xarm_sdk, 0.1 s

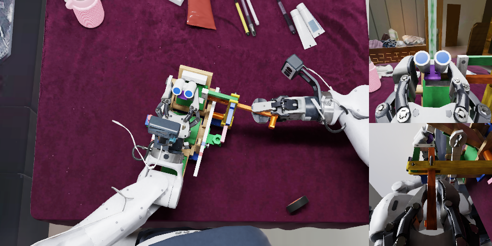R 427 -136 215, -3 100 -1, -1 -1 -100, 15. L 468 28 239, 91 -23 34, -24 -97 1, 53. Camera 118 21 1326, 24 0 -97, 2 -100 0
right.set_servo_cartesian([427.3, -136.4, 214.8, -90.6, 0.3, 1.7])
right.set_gripper_position(98)
left.set_servo_cartesian([468.3, 27.8, 238.8, 1.4, -70.3, 164.5])
left.set_gripper_position(359)

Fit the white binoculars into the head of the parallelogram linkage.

right.set_servo_cartesian([427.5, -136.4, 214.8, -90.6, 0.3, 1.7])
right.set_gripper_position(0)
left.set_servo_cartesian([468.1, 27.8, 238.9, 1.7, -70.4, 164.3])
left.set_gripper_position(120)
